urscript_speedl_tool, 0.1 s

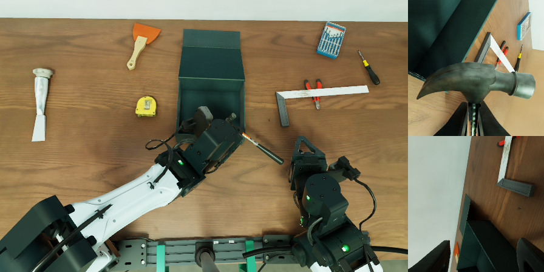R 257 620 181, 5 37 93, 16 91 -37, 51. L 106 645 231, 56 59 58, 43 -81 41, 8. Camera 785, 3 95 32, 100 -4 0

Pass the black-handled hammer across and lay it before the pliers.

speedl(in_tool([-0.018, 0.001, 0.002, -0.04, -0.09, 0.38]), a=5) # right
rq_move(136) # right
speedl(in_tool([-0.088, 0.037, 0.080, -0.31, 0.23, -0.29]), a=5) # left
rq_move(255) # left
